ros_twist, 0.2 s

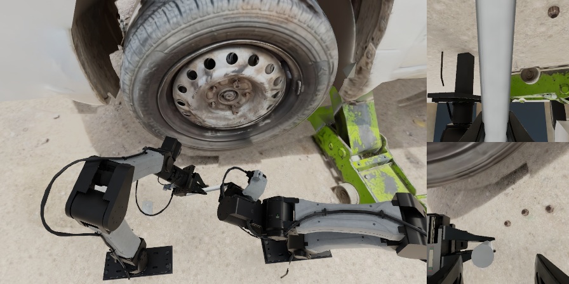R 160 -55 289, 72 27 -64, -27 -74 -61, 55. L 203 31 197, -25 -72 -65, 95 -33 -1, 16. Camera -103 7 993, 53 -3 -85, -9 -100 -2

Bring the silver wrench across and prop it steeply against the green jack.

right_twist: {linear: {x: 0.022, y: 0.032, z: -0.046}, angular: {x: -0.02, y: 0.00, z: 0.01}}
right_gripper: {position: 0.054}
left_twist: {linear: {x: -0.003, y: 0.002, z: -0.001}, angular: {x: 0.00, y: 0.00, z: 0.00}}
left_gripper: {position: 0.000}
